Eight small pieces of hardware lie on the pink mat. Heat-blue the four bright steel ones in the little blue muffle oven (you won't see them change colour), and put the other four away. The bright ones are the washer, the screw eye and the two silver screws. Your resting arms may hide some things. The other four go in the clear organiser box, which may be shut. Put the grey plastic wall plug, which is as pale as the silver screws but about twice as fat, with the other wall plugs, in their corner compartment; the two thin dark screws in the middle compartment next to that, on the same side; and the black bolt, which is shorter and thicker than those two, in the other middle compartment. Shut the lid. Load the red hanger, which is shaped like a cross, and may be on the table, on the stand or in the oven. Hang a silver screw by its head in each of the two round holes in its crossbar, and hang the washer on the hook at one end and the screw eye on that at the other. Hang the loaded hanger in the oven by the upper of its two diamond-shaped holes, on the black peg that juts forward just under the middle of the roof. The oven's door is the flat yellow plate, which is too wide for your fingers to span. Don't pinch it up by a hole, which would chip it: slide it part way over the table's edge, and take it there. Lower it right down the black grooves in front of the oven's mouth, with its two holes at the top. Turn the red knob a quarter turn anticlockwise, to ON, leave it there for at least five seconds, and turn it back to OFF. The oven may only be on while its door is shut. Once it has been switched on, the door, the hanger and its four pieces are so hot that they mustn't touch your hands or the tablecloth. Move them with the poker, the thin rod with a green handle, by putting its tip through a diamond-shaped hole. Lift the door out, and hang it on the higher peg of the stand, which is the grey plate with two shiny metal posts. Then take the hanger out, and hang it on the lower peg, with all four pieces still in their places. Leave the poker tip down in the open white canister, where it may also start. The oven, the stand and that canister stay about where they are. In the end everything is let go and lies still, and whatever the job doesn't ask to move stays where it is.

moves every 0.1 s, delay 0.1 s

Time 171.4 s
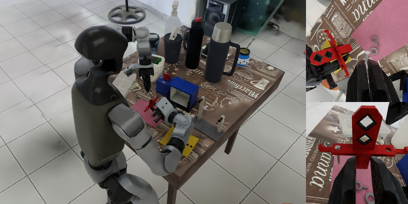C545 R497694440433518572566470569014e507684366 L493686451506590456489544589001e455633475

L504489490485483510499
L504489492486482510499
L505491492487481510499
L505492493487481510499
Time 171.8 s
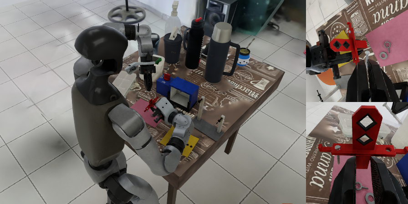C545 R497694440433518572566470569014e507684366 L494681447506582443467555576001e457630473

L505494494487481511499
L505495496488481511499
L506495496488480511499
L505495497489480511499
